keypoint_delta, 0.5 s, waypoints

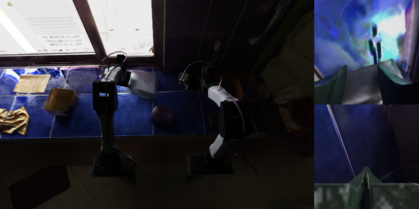R 167 862 618, -61 56 57, 27 -53 80, 0. L -211 958 701, -18 91 37, 18 -35 92, 49. Camera 983, -1 88 48, 100 1 0

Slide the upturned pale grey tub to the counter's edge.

R481537541475491474465486473 L574489498512506497519507486
